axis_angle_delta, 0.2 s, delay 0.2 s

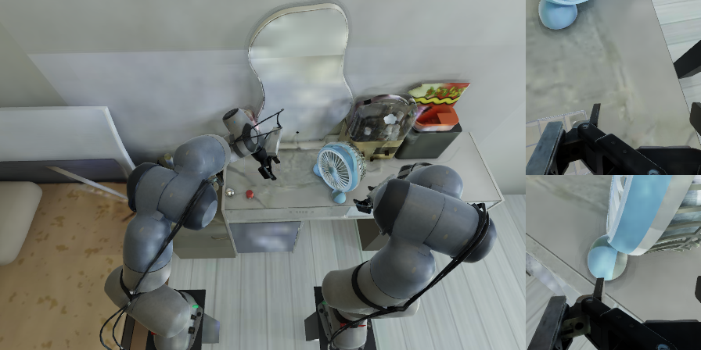R 425 -436 256, 61 40 -69, 61 -79 9, 87. L 527 -82 295, -20 -50 -84, -97 22 9, 87. Camera -122 -17 1369, 51 0 -86, -2 -100 -1

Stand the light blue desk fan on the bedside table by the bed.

right position: 1.6 -2.6 -1.6; rotation: 0.03 0.16 0.99 14.5; gripper: 8.8
left position: 0.5 -6.6 -0.6; rotation: -0.26 0.45 0.86 14.1; gripper: 8.7
